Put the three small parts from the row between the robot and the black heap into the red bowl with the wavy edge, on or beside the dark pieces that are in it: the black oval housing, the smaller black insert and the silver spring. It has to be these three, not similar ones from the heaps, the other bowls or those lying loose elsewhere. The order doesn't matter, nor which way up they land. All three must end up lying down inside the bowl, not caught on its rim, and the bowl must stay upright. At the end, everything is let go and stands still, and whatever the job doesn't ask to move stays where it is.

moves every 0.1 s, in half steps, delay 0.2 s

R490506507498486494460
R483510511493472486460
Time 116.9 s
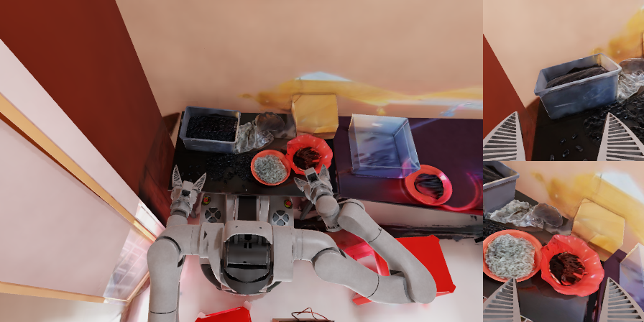C563 R575788386501567574589465531119e628750272 L446797393505538593595528484119e432755230

R483510515493466484460e514478529
R483508517495464484460e513476523
R482518507491466484460
R482516509491466482479
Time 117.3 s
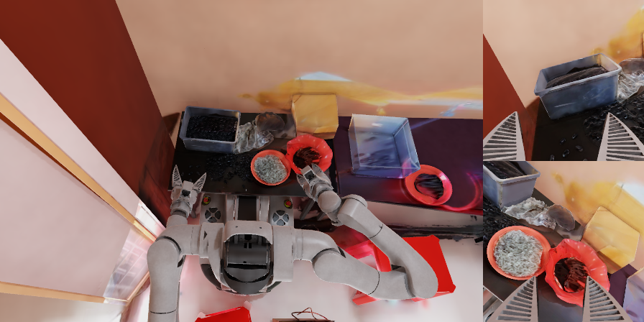C563 R572789389492569572578459548054e629748276 L446797393505538593595528484119e432755230

R481514513493466482493
R478514509491466484500e513454515
R474518505489466487500e513448513
R472528501487464487500
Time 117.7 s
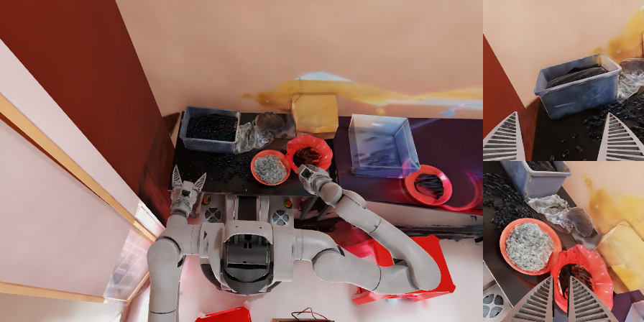C563 R568791392484574565558453567020e631744281 L446797393505538593595528484119e432755230

R474524503489464485500
R476520507491464484500
R474518507491464484500
R474518507491466486500
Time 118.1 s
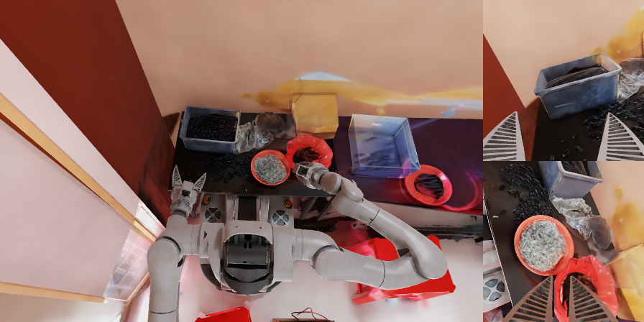C563 R564794394477580556534453582020e633735285 L446797393505538593595528484119e432755230

R477516511491466486500
R479514513493464484500
R477514511493464484500
R477494527497466484500
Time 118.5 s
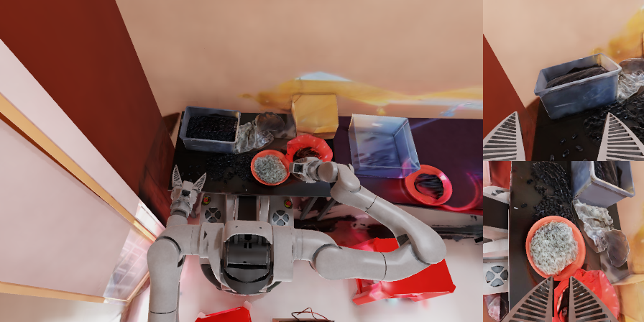C563 R559799395474586544507456590020e633732293 L446797393505538593595528484119e432755230

R478478545501460480500e502528606
R473474552501450476500e493548627
R471474556499442472500e479564643
R463474558496434470500e470558658
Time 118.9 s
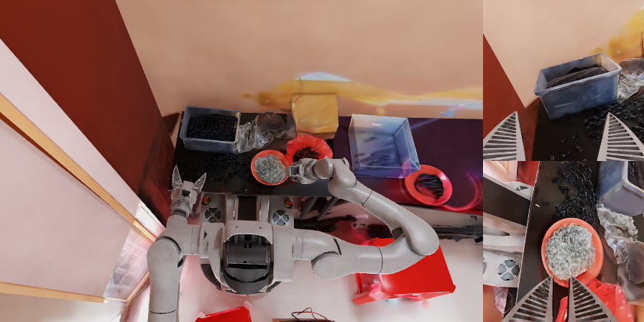C563 R557805393473590535493462592020e633737299 L446797393505538593595528484119e432755230

R455472562496426468500e471520672
R451472563496420464500e471480682
R453472563496416460500e470442688
R461474560498414458500e468414684
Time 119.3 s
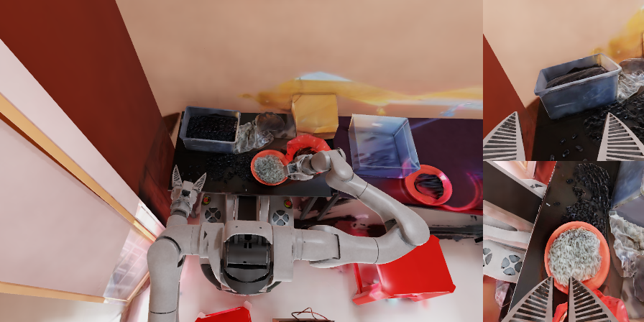C563 R554808395472592526477467591020e631744309 L446797393505538593595528484119e432755230

R477470555500426460500e472408658
R489472553502428458500e470394648
R499472550502432460500e469388636
R507472550504442464500e468394614
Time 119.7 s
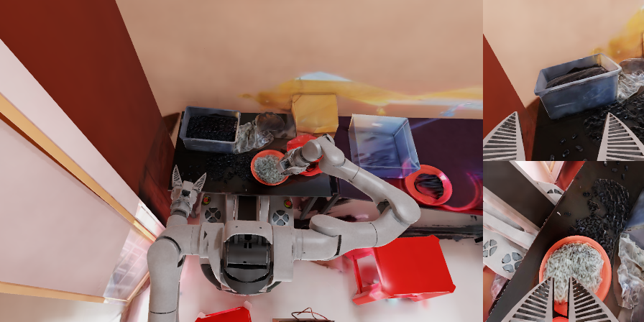C563 R546809398472595515453472584020e628743324 L446797393505538593595528484119e432755230

R509470550504452468500e469404596
R505468550507462478500e470424574
R492470544507476488500
R489490521502484492500
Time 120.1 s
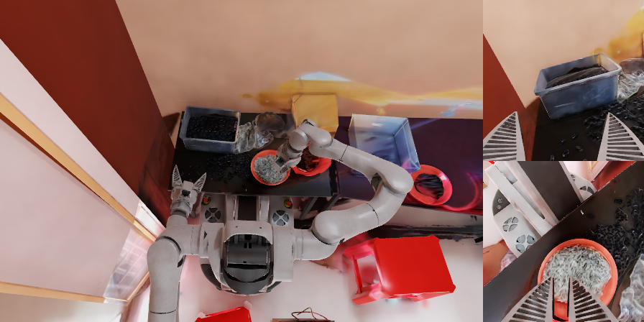C563 R545810401486599506425486565020e624731341 L446797393505538593595528484119e432755230

R492500508498484492500
R494500508498486494500
R492498508498488494500
R494502504498488494500e485466521
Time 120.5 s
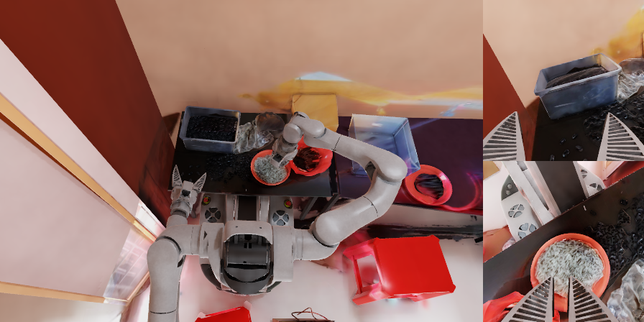C563 R543808406491599505417490555020e619724348 L446797393505538593595528484119e432755230

R494500506500488496500e487464519
R493490512502490498500
R494494508500494498500
R496500502498494496500
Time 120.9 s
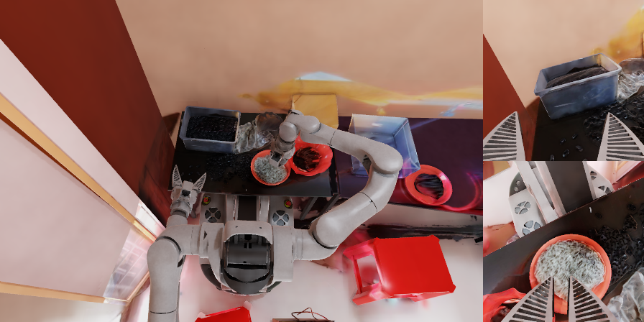C563 R543809406494600503412494548020e616719352 L446797393505538593595528484119e432755230

R496502500498492496500e485462515
R496504500498492496500e485454513
R493488516502492498500
R495492510500492498500
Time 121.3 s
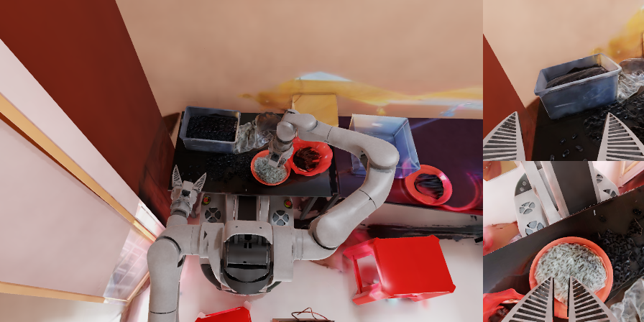C563 R542810406497600501410497544020e614716355 L446797393505538593595528484119e432755230

R496500502500494498500e485470511
R496502502498494496500e483460511
R493492510500492496500
R494496508500492498500
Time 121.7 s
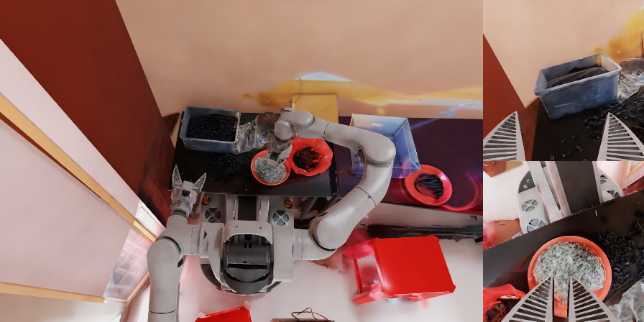C563 R541810407498600500408498540020e611711357 L446797393505538593595528484119e432755230

R496502502500494498500
R498502502500496498500e482460507
Re484462505
R497486512
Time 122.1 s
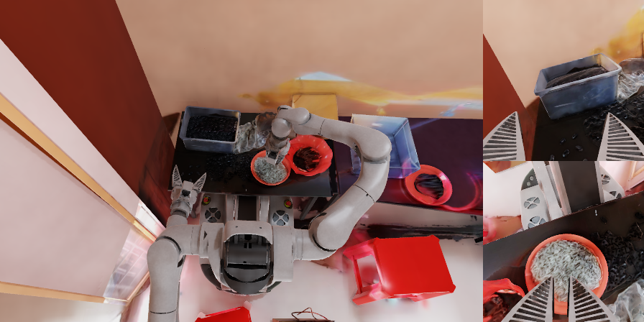C563 R540811407500600499407500536020e608708359 L446797393505538593595528484119e432755230

R496494504
hold
hold
hold
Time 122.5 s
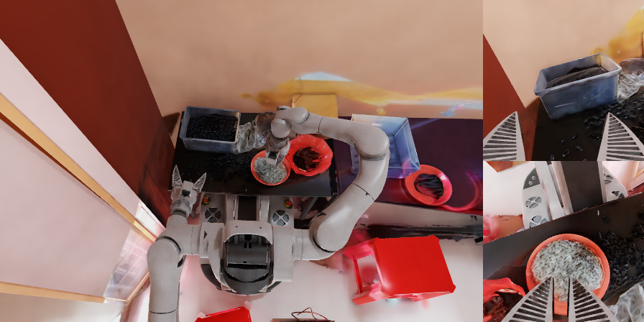C563 R540810408501600500406501535020e606704360 L446797393505538593595528484119e432755230

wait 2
R494502504500496500500e492502506
R477514519504484498500e475506519
R450532533508468498500e450516537
R424550536508454498500e427528550
R397562525506444496500e405542555
R376574506502436496500e385554552
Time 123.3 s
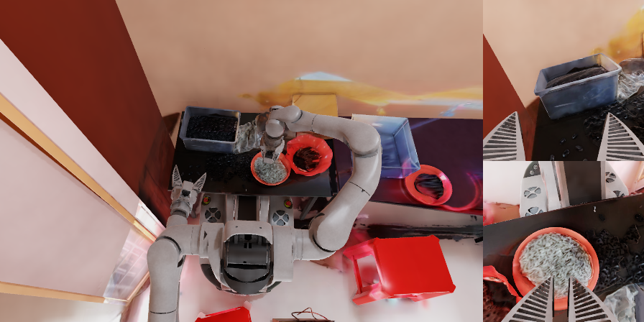C563 R533813414501600504402500520020e599706365 L446797393505538593595528484119e432755230

R363584481498432496500e374564543
R359584455496432496500e369570529
R364580431492436498500e375570515
R380572418490442499500e384566500
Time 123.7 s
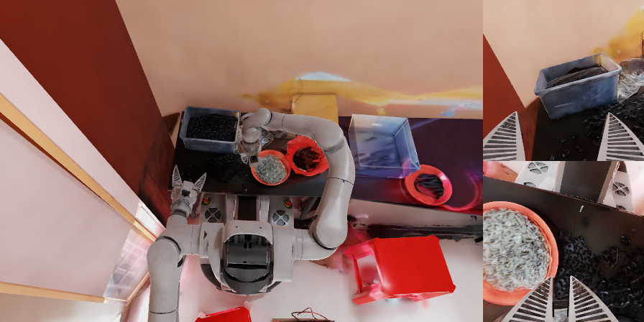C563 R509827416501600508403502475020e578715374 L446797393505538593595528484119e432755230

R402558417490452497500e399558491
R428544428492464496500e421544486
R457528452496478498500e453528490
R481512477498490500500e484512495
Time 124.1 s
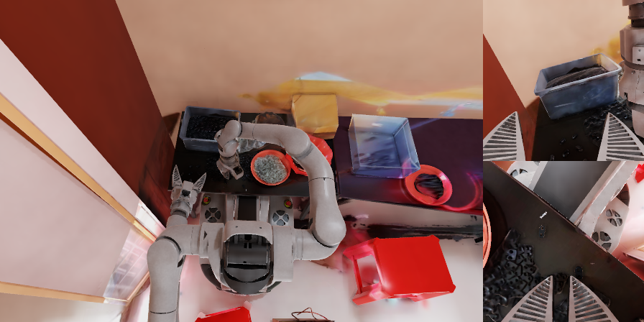C563 R487839402500600502419501441020e556726374 L446797393505538593595528484119e432755230

R496504494
hold
hold
hold
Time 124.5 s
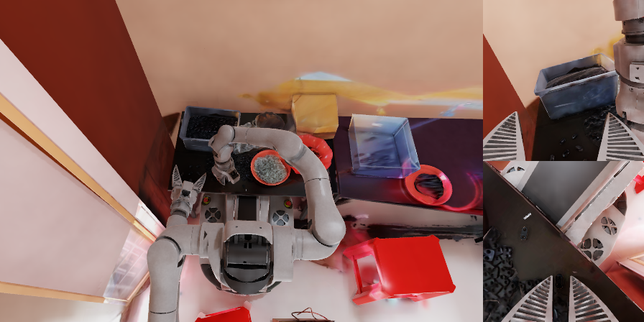C563 R483841397500600500423501436020e551729373 L446797393505538593595528484119e432755230

R500512500500502500500e500508498
R504528500e502516498
R504532500500504500500e502518498
R504520500e502510498
R502508502
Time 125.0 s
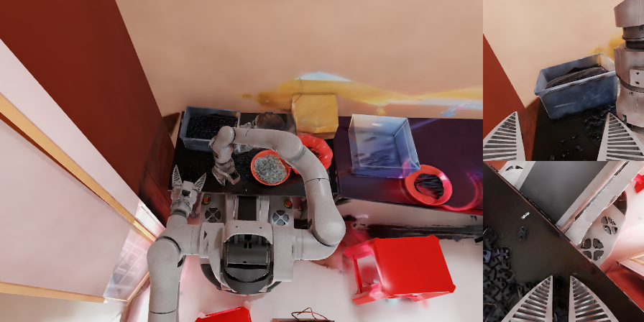C563 R483844397500600500423500436020e551731373 L446797393505538593595528484119e432755230

R502504502
R504504502
R504504502
R502504500
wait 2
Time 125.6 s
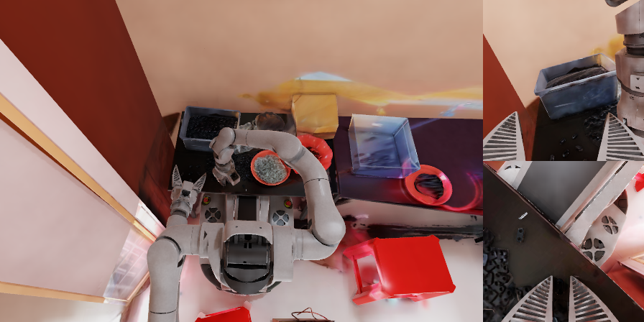C563 R483845397500600500422500437020e551732373 L446797393505538593595528484119e432755230

hold
R502502500500500500488
R502502500500500500488
hold
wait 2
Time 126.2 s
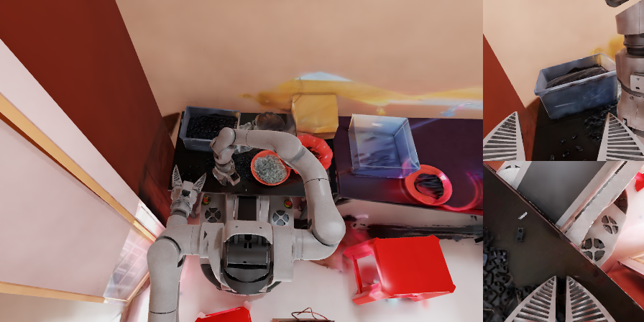C563 R483845397500600500422500437010e552731373 L446797393505538593595528484119e432755230

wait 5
R521482511500502498500e514486505
R570430534500508496500e551448515
R621362558500516494500e595402519
R644308567502518496500e623370508
R633286551504514502500e628364487
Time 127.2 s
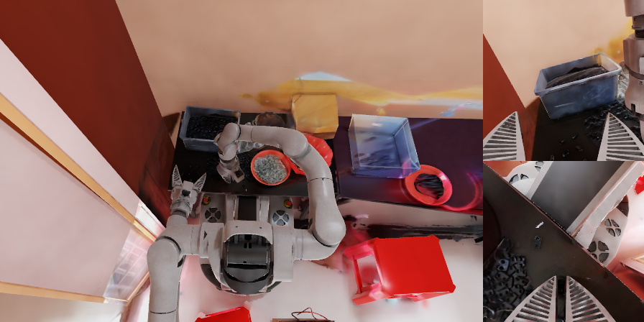C563 R493837400502600499420501441010e559725374 L446797393505538593595528484119e432755230

R606306529506510506500e613382472
R565366513506506506500e575422472
R524436507e531464486
R502478504
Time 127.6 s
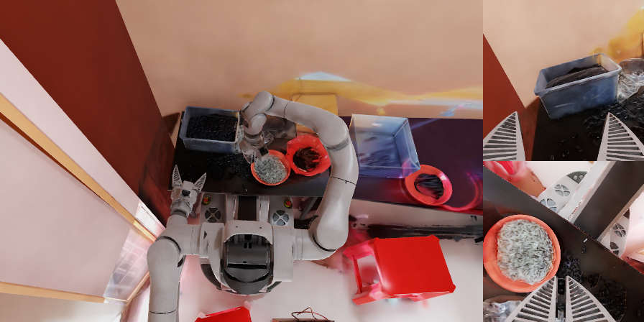C563 R516802407502600499414501448010e580704373 L446797393505538593595528484119e432755230

R498490500
R496492500
R496492500
R496492498
R498494500
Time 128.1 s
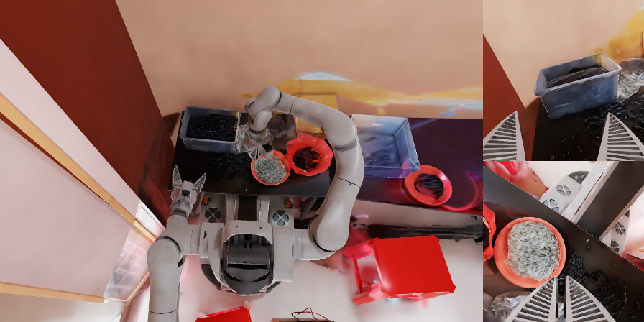C563 R519797407501600501414501449010e584700371 L446797393505538593595528484119e432755230

R498496500
hold
hold
hold
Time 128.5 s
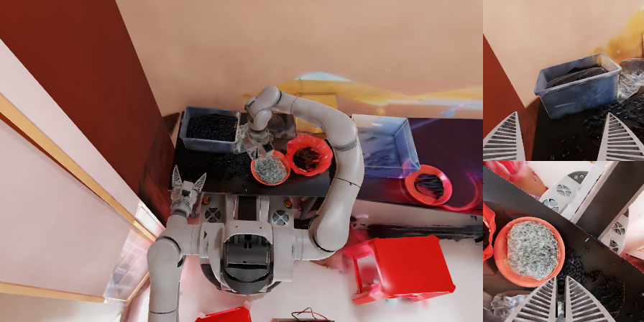C563 R518797407501600501414501449010e584700371 L446797393505538593595528484119e432755230

hold
R507506510498508502500e506506500
R528526539496532506500e526522497
R566556573497566510500e552542489
R613584598495592512500e573558480
R668608605494608508500e583568470
R717626593496616502500e584574460
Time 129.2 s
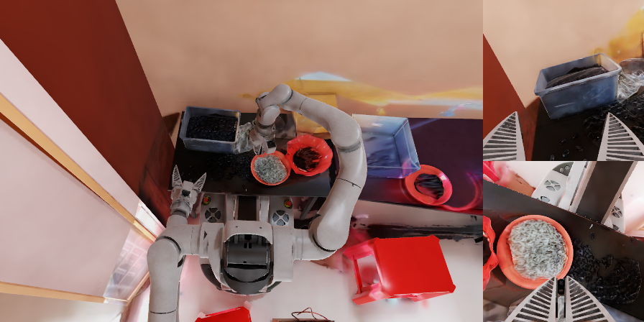C563 R527803418495600500403495477010e590705369 L446797393505538593595528484119e432755230

R752632561496612494500e582570452
R756624523493600490500e567562450
R718600493495580488500e552548455
R643564482498550492500e534530468
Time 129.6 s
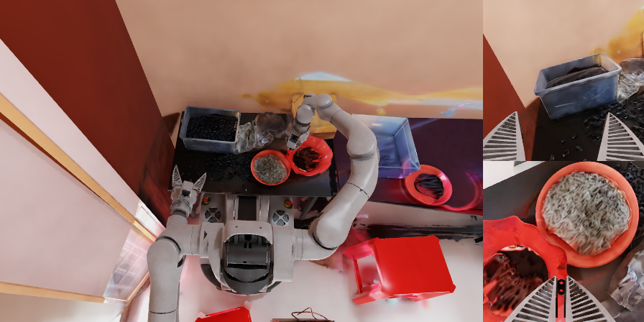C563 R570826434496600501415496552010e606717362 L446797393505538593595528484119e432755230

R561530487498520496500e513514487
R518512495
R504506498
R504506498
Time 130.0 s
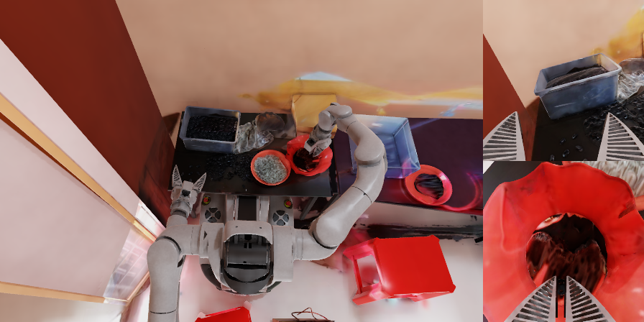C563 R594836433500600500433500575010e612723356 L446797393505538593595528484119e432755230

R504506498
R504504498
R502502498
hold
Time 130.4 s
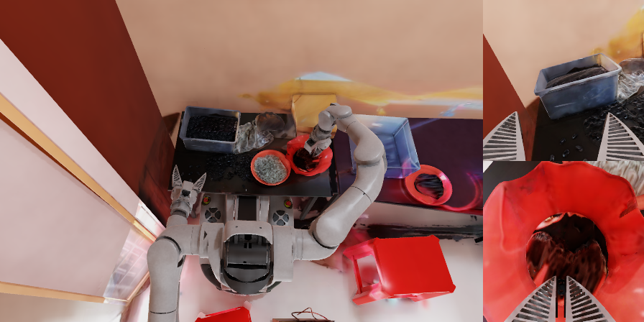C563 R594837433501600500434501575010e612723356 L446797393505538593595528484119e432755230

hold
hold
R500502498500500500506
R500500500500500500506
hold
